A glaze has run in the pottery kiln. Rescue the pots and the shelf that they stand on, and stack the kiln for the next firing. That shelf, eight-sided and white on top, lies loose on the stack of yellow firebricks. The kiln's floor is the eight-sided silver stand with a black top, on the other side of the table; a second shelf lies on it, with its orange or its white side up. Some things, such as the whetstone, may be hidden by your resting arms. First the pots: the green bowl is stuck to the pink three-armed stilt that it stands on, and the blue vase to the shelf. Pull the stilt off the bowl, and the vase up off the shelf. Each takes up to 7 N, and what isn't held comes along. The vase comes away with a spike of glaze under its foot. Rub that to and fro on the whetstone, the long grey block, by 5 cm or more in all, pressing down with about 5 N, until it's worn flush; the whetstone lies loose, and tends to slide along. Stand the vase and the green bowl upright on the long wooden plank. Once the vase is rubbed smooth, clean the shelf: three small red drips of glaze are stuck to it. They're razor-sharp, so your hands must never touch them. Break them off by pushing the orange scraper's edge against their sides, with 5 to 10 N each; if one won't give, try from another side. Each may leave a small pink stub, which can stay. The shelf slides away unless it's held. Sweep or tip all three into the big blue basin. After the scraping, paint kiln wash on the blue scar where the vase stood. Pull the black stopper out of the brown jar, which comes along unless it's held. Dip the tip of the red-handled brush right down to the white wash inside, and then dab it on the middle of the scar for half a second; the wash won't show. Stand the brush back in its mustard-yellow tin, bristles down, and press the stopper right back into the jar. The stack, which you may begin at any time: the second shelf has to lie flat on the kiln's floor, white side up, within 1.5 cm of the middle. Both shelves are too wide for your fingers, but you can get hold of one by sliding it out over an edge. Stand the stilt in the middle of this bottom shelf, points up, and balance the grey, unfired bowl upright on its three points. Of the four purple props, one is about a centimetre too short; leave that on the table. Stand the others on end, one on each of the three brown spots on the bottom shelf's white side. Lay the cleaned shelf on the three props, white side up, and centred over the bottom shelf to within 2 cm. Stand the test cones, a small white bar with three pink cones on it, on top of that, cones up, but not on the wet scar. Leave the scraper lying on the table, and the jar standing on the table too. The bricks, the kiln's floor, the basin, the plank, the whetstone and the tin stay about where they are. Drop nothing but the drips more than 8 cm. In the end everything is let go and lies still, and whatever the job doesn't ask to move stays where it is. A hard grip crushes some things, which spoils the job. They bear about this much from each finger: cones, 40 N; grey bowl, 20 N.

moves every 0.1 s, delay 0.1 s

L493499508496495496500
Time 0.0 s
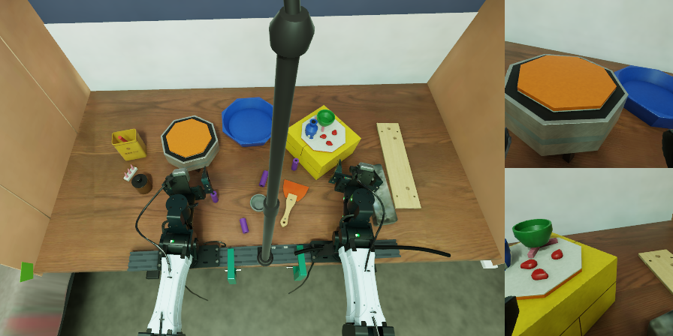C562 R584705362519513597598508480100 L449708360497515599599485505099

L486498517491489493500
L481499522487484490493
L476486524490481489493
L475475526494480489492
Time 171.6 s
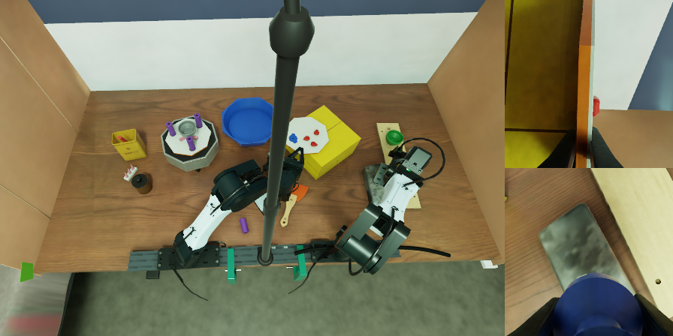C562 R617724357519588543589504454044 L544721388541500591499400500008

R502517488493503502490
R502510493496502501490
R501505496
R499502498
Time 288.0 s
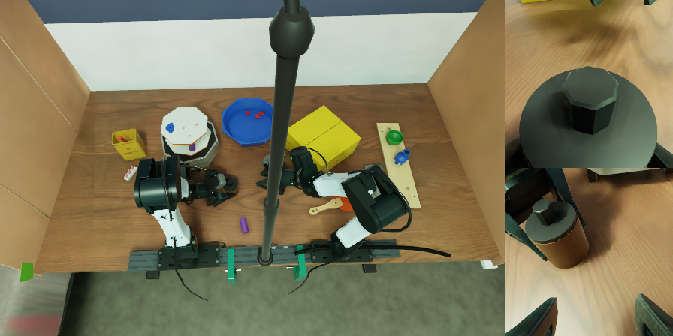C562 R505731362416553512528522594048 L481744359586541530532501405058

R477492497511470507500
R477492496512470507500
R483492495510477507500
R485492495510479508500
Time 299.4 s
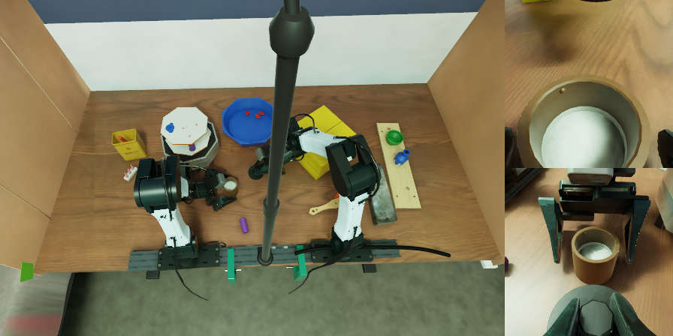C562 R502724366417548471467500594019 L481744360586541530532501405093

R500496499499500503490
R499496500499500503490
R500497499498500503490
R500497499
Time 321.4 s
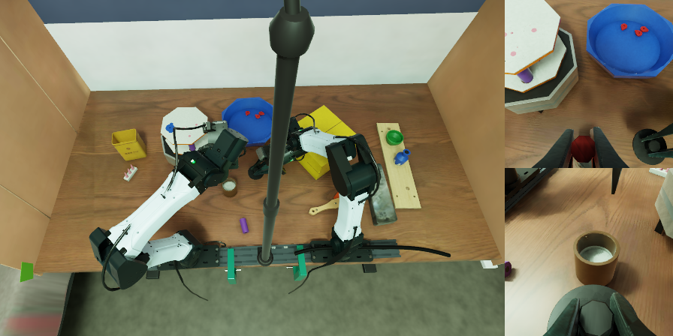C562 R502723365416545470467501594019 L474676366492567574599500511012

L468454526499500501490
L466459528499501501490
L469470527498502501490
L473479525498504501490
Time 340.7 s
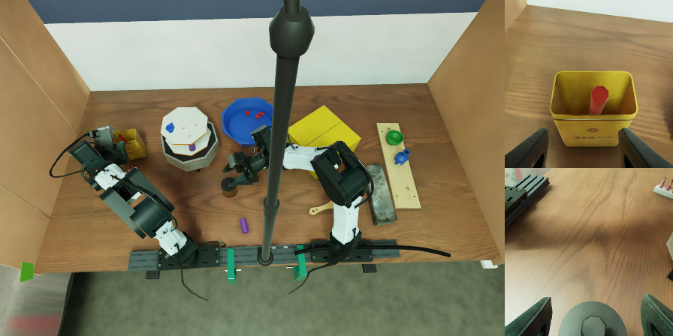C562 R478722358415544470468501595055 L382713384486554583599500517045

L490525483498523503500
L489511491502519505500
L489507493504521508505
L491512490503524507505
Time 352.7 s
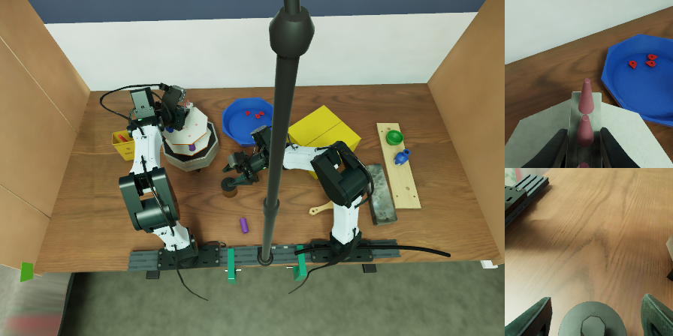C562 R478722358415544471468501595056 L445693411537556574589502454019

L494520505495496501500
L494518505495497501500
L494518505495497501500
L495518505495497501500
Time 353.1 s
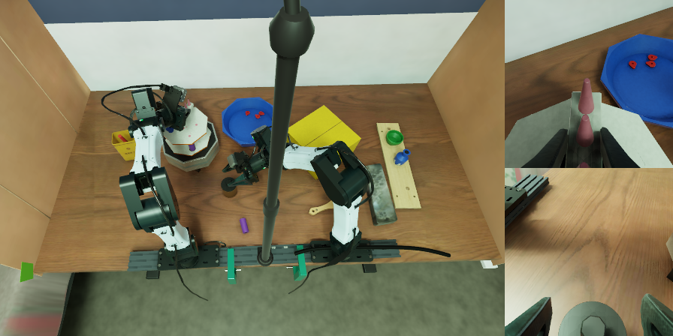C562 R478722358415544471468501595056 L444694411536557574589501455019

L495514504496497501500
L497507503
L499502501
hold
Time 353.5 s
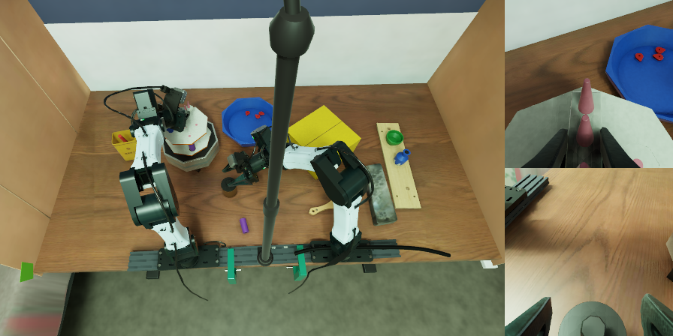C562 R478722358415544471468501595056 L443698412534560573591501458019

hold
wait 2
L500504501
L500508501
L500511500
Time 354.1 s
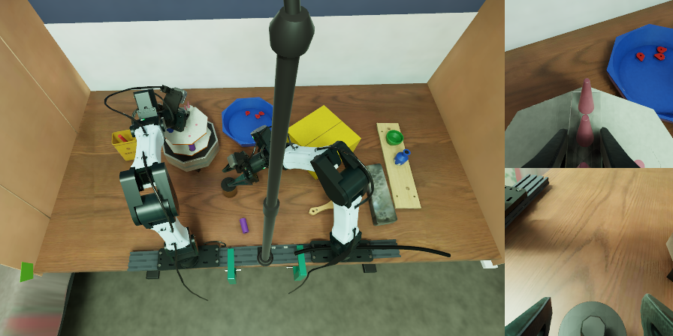C562 R478722358415544471468501595056 L443698412533559573591501458019

L501511498
L501509498
L501507499
L501508499
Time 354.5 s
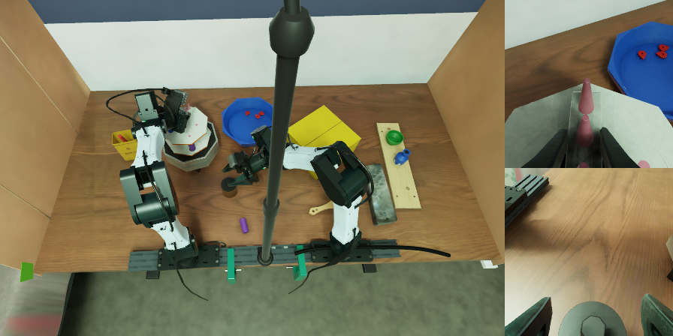C562 R478722358415544471468501595056 L443700412533559573591501458019

L501509499
L500508498
L500507498
L500506499
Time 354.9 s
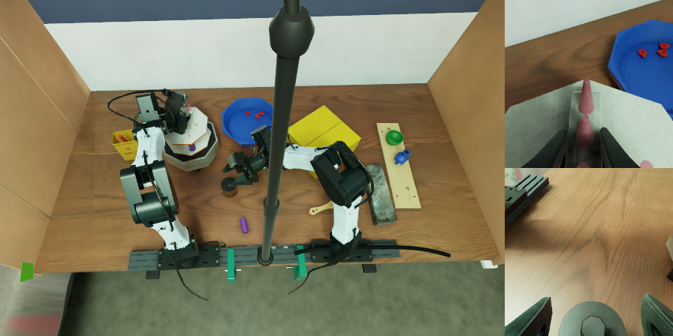C562 R478722358415544471468501595056 L443702412534560573591501458019

L500506499
L500506499
L500506499
L500505499
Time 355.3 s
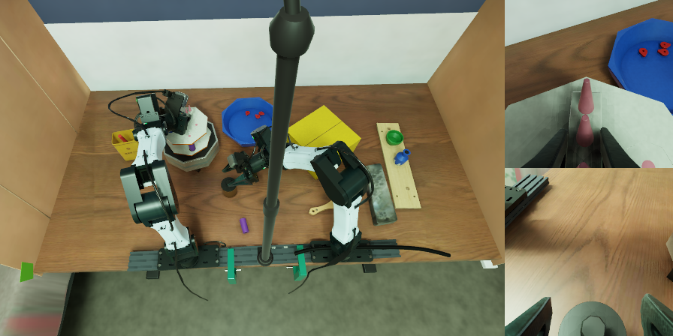C562 R478722358415544471468501595056 L443703412534560573591501458019

L500504498
L500503498
L500503499
hold
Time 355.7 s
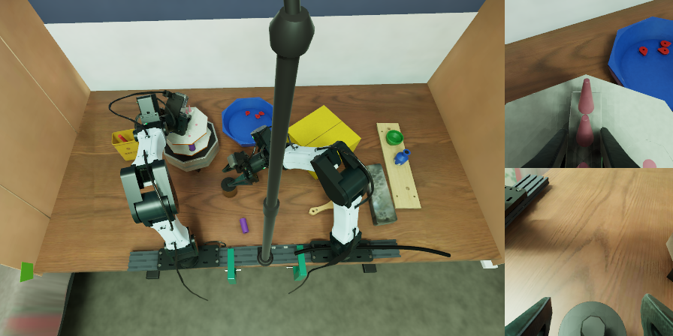C562 R478722358415544471468501595056 L443704412534560573591501458019

hold
hold
hold
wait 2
L500500500500500500533
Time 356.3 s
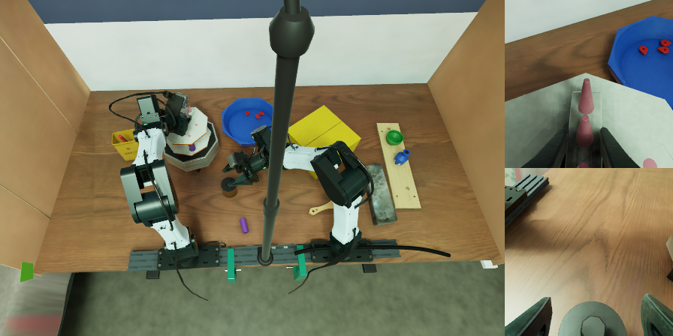C562 R478722358415544471468501595056 L443704412534560573591501458019

L500500500500500500533
L500500499500500500517
hold
hold
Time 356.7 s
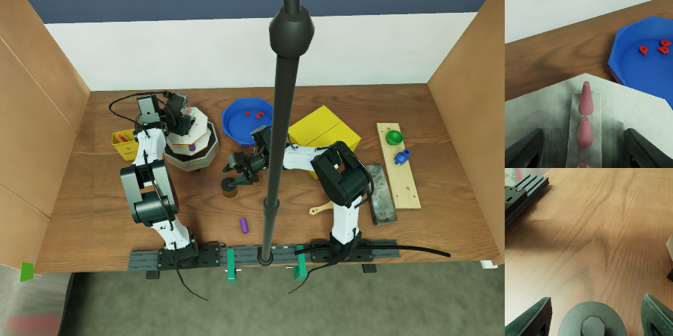C562 R478722358415544471468501595056 L443704412534560573591501458052

hold
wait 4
L497485498502500500500
L494471497504499501500
L493471489503500501500
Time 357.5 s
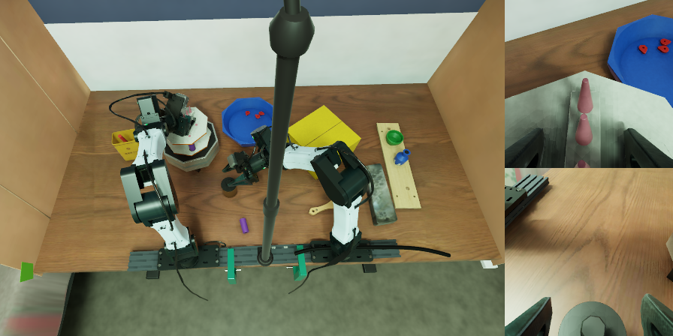C562 R478722358415544471468501595056 L444705411534561572591499458052

L490470486504500501500
L490471486505501501500
L494476490505502501500
L496480491505503501500
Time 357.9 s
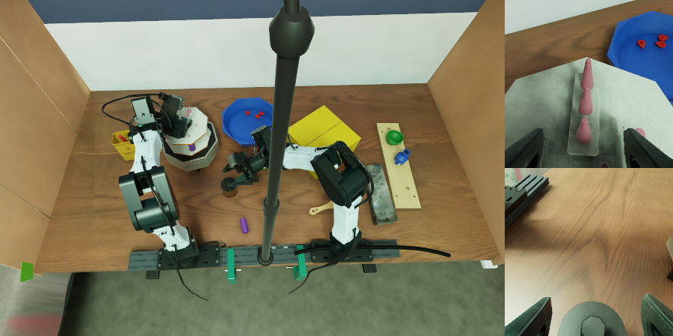C562 R478722358415544471468501595056 L441701406533562572591499459052

L497482491504502501500
L497483490503502501500
L497484490503502501500
L497485490503502500500
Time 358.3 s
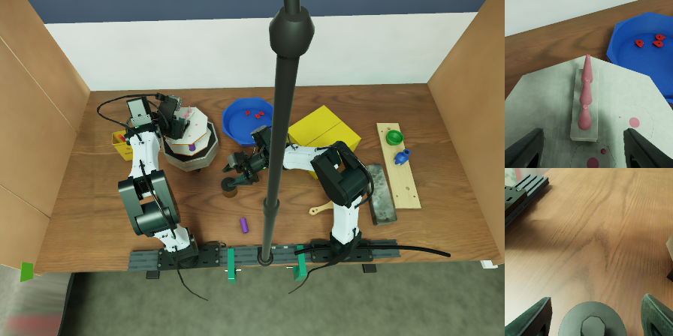C562 R478722358415544471468501595056 L440699404533562571591499459052

L497485490503502500500
L498486491503502500500
L499487493503502501500
L500489495503502501500
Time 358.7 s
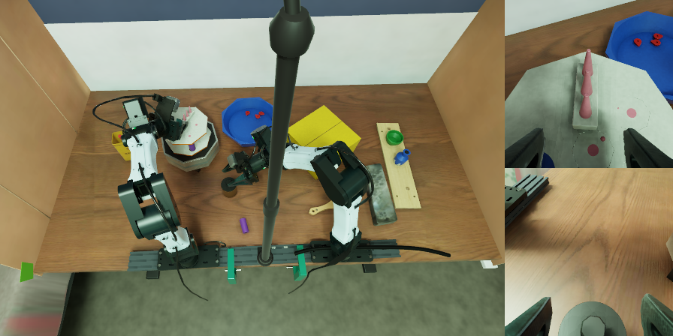C562 R478722358415544471468501595056 L439698402533561572591499458052

L500490496503502501500
L500490496503501500500
L500490496
L499491496
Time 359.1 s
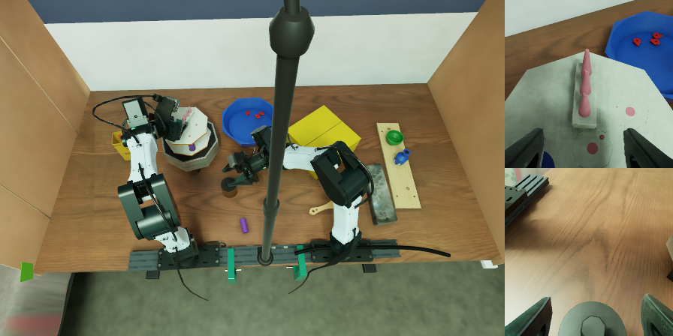C562 R478722358415544471468501595056 L439697402534561572591500458052

L500493498
L500497499
hold
hold
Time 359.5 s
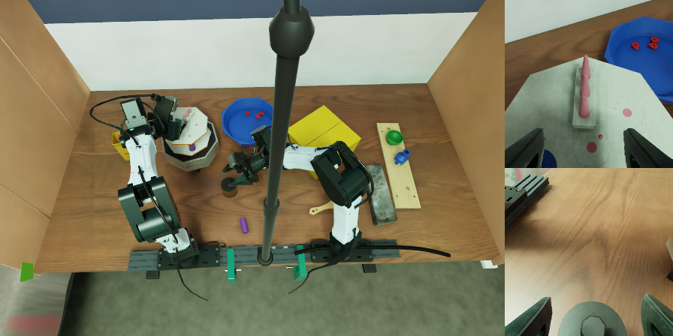C562 R478722358415544471468501595056 L439695401534559573590501457052

hold
hold
hold
hold
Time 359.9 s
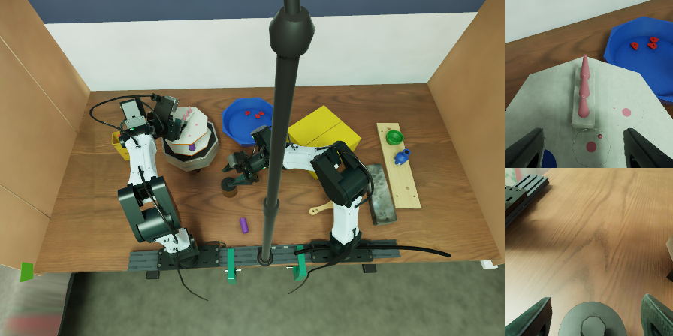C562 R478722358415544471468501595056 L439695401534559573590500457052

hold
hold
hold
hold
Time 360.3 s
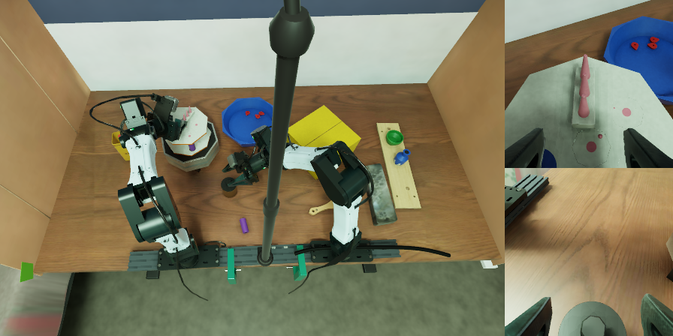C562 R478722358415544471468501595056 L439695401534559573590500457052

hold
hold
hold
hold
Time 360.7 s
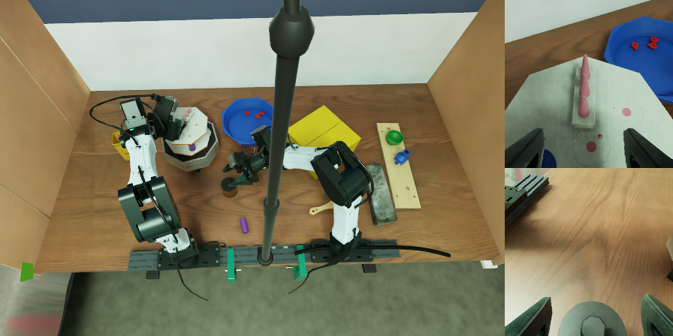C562 R478722358415544471468501595056 L439695401534559573590500457052

done
